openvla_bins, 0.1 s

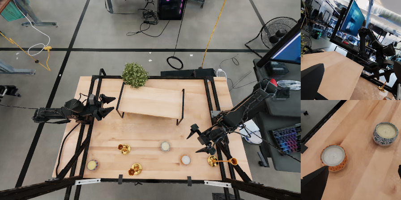R 246 260 769, -63 62 46, -50 -78 37, 80. L -210 18 746, 96 -26 -7, 11 61 -79, 80. Camera 928, 0 -42 -91

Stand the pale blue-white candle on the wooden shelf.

128 140 132 134 131 115 255 128 128 128 128 128 128 255
